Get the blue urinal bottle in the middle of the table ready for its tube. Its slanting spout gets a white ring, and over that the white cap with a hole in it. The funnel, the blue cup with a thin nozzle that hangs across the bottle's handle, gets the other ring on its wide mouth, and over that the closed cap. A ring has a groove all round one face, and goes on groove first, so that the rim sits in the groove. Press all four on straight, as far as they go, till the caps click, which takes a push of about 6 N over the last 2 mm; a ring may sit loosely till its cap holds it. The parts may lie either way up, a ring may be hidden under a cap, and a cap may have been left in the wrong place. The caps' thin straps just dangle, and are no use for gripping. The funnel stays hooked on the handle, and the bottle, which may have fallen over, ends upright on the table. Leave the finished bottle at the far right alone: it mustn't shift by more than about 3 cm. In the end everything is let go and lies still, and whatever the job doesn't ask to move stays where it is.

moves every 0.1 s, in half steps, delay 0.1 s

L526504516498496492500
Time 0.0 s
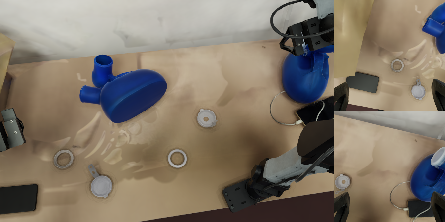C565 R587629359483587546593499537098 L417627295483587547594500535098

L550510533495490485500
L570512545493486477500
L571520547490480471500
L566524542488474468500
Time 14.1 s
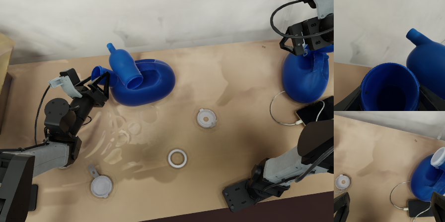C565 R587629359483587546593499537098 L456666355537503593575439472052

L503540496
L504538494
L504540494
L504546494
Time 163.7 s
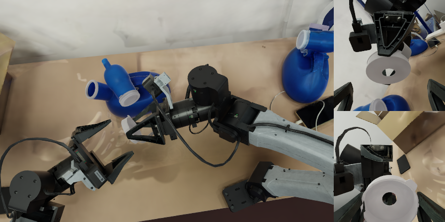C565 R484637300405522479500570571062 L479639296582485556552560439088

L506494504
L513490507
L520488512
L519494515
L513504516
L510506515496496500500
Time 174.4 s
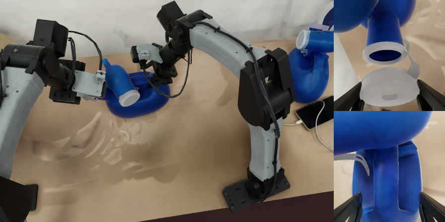C565 R488673356437576483472499596068 L444663340507595531491532406062

R492532488 L499496498
R493528490 L499496498
R495524491 L499496498
R498522492
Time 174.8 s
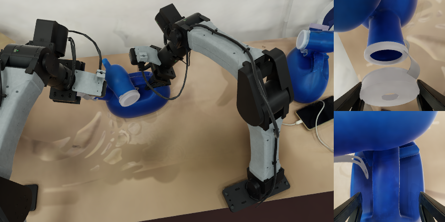C565 R487675356437576483472499596068 L444663340507595532492532406062

R498520492497502495500
R500520491497502495500
R500520491497502495460
R501518493497502495460
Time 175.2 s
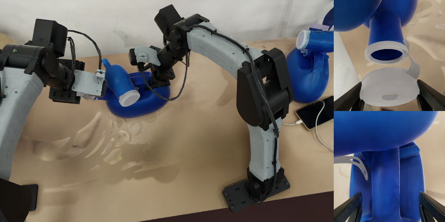C565 R487676355437576483473500596059 L444662340507594532492533406062

R501510497500502496460
R503506501501502497468
R503506501501500497469
R503506501501500497469
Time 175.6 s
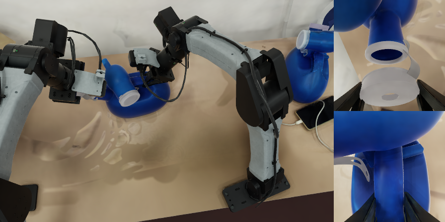C565 R487677355437576482474501596031 L444662340507594532492533406062

R503506501
R503506501
R503506501
R502506499
R502506499
R502504499
R502504499
R502504499
R502504499
R502504499
R502504499
R502504499
R502504499
R502504499
R502504499
R502504499
R502504499
R502504499
R500504500 L508502503498500501490
R500504500 L514502506497500504490
R500504500 L520506508
R500504500 L525512510
R500504500 L520528508495496503490
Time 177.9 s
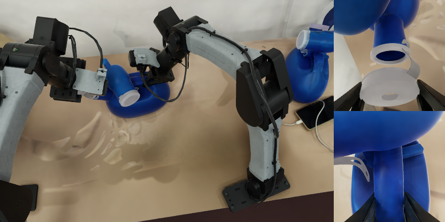C565 R487677355437576482474501596031 L446660341507594534490534407062

R500504500 L513534512495496503490
R500504500 L507538514495494503490
R500504500 L507538514495496503490
R500504500 L511538512495496503490
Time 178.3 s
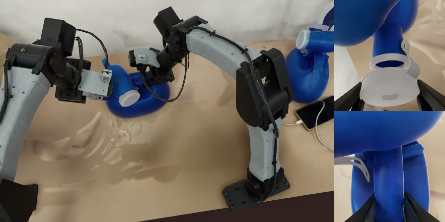C565 R487677355437576482474501596031 L448662340507594533490533406062

R500504500 L511538512
R500504500 L509538513496496502490
R500504500 L506540512496496502490
R499504498500500500490 L496548513493494504490
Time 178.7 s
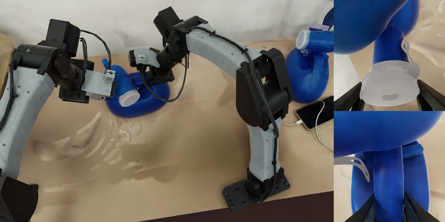C565 R487677355437576482474501596031 L449663341507594533490533406062

R497504499 L487554514492492506490
R497504499 L488550511493494504490
R496504497 L491542509494496501490
R496502497 L496532509495498498490
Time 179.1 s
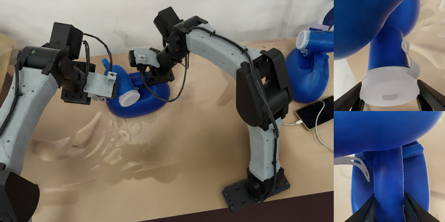C565 R487677355437576482474501596031 L449667342506595531490531406062

R496502497501498502490 L498528510495500496490
R496502497 L498530510494502488490
R496502497 L498532510494506479490
R496502497 L498534510493510472490
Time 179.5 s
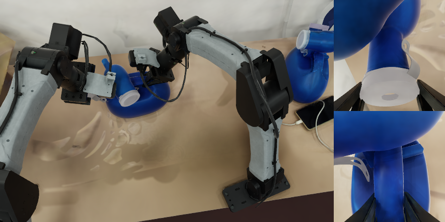C565 R487677355437576482474501597031 L449667342509595531491532406062

R496502497 L502536508492512471490
R496502497 L506536508493514468490
R496502497 L506538508493516468490
R496502497 L506538508493516468490
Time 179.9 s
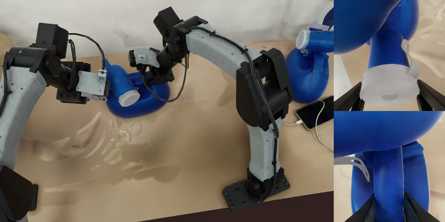C565 R487677355437576482474501597031 L449668342524593529492532405062

R496502497 L506538508493516468490
R496502497 L506536508493512477490
R498502496 L504532507495508487490
R495500496 L514528506495506491490
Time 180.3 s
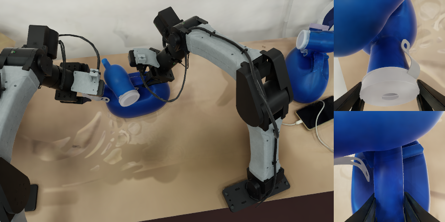C565 R486677355437576482474501597031 L450670343539589526491532406062

R492500493500496504490 L526524502495508489490
R482494487499494507490 L538532496491510487490
R473488482499492512490 L546540494488512486490
R473488482499492512490 L542536494488510486490
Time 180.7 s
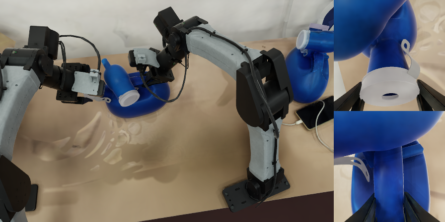C565 R486677355437576482474501597031 L450671343541588525490531406062

R471488483499492512490 L543536492489510488490
R470486481497490513490 L543536492489510488490
R470486481497490513490 L543536492489510488490
R470486481497490513490 L543536492489510488490
R478490487498492510490 L536530495492508488490
R483494488499494507490 L529524496493508490490
R487496491498496505490 L524520499495506491490
R490498494500496504490 L520516499495506491490
R494500496499498503490 L516514501496504493490
R496502497 L513510503498504492490
R499502498500498500490 L508506503499502494490
L506504504499502494490
L506506504499502494490
L506504504499502494490
L506504504
L506504504
L506506504
L506506504
L506506504
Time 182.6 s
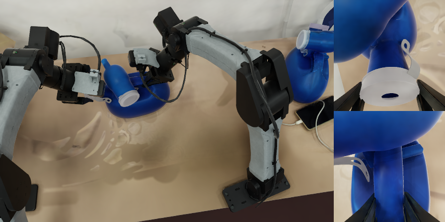C565 R486677355437576482474501597031 L451671343542588524490531405062

L506506504
L506504504
L506504504
L505506502
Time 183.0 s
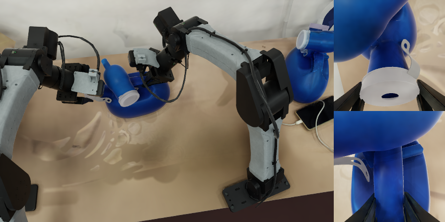C565 R486677355437576482474501597031 L451671343543587524490531405062

L505506502
L505506502
L505506502
L505506502
L505506502
R502504499 L504504503
R504504500501500497490 L502502504
R504504500499500498535 L502502504500500500523
R504506500499500498535 L502502504500500500523
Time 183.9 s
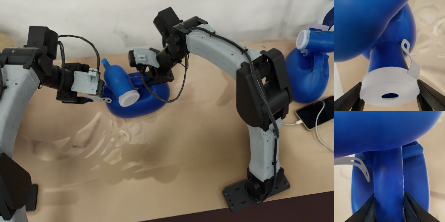C565 R486677355437576482474501597033 L451671343544587523490530405062

R504504500499500498530 L501502502501500502521
R504490503 L488496499501498506500
R504482503 L478484500504494507500
R504482503 L477484498504494507500
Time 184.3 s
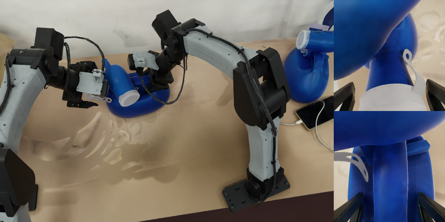C565 R486680354439577482472501596065 L454673344547586522489530405084

R502482504 L479484499504496507500
R502482504 L481484498504496507500
R501482502 L486482498503496505500
R499484503 L470462489
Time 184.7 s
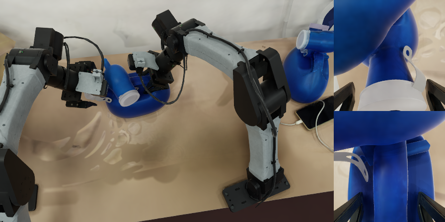C565 R486680354439577482472501596065 L453673344545586522489530405084

R499484503 L455446482
R499484503 L456450484
R511460503 L464438456
R520438508 L480432421
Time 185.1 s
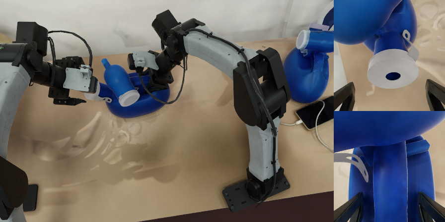C565 R486679354439577481473502596065 L446666343543587525491532406084

R531416504 L490420388497506499500
R538406499505498506500 L493414376497506499500
R545414473505496504500 L498446413496504497500
R545428457502494504500 L503484453494504496500
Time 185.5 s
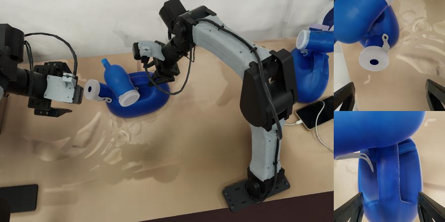C565 R491669356438577483476502597065 L443651328542586527490535407084

R543446451502492504500 L506518486489504497500
R529472460499492503500 L507532496488502495500
R524486468498494501500 L506528499488502495500
R520492474 L504528500488502495500
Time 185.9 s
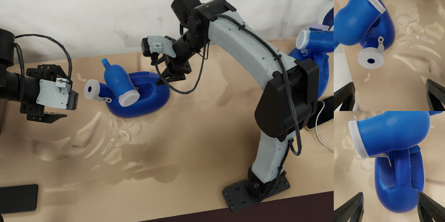C565 R497658350437576484475500597065 L442648324542587528489535407084

R521490476 L505522502491502496500
R520484478 L505514502495502496500
R517484480502494504500 L505502502
R513490482502494504500 L503498501
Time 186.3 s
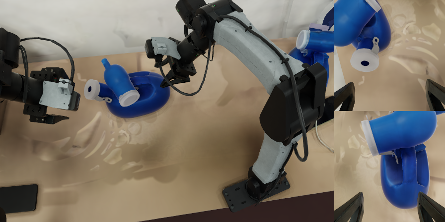C565 R500656347438576483475501597065 L443652324543587523489531405084

R512494483501494502500
R512494483
R512492485
R512494487
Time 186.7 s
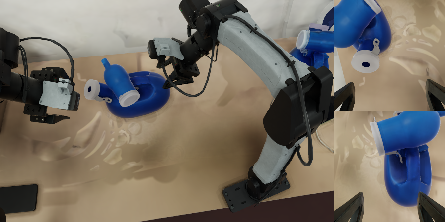C565 R502654345438576483475501597065 L443651324544587523489531406084

R507498492
R504504494
R502506495
R502506495
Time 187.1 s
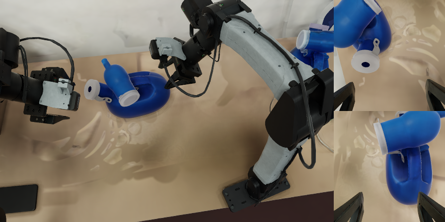C565 R503653344438576483475501597065 L443651324544587523489531406084

R501504497
hold
hold
hold
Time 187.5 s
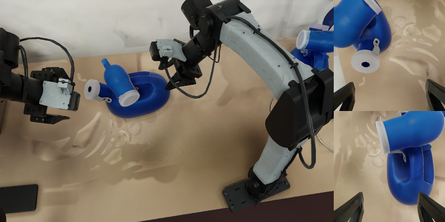C565 R503654344438576482473501596065 L443652324544587523489531406084

hold
hold
hold
hold
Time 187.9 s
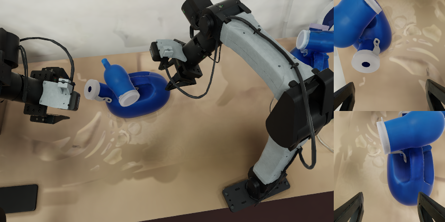C565 R503654343438576481472501596065 L443652324544586524489531406084

hold
hold
hold
hold
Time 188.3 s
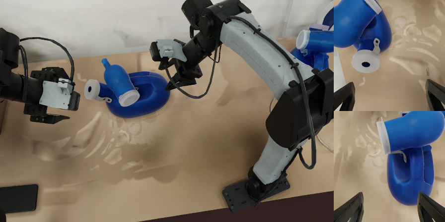C565 R503654343438576481472501596065 L443652324544586524489531406084

hold
hold
hold
hold
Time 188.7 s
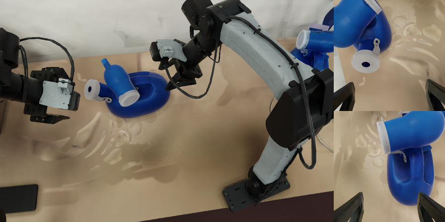C565 R503654343438576481472501596065 L443652324544586524489531406084

hold
hold
hold
hold
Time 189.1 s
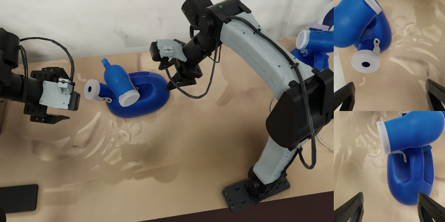C565 R503654343438576481472501596065 L443652324544586524489531406084

done
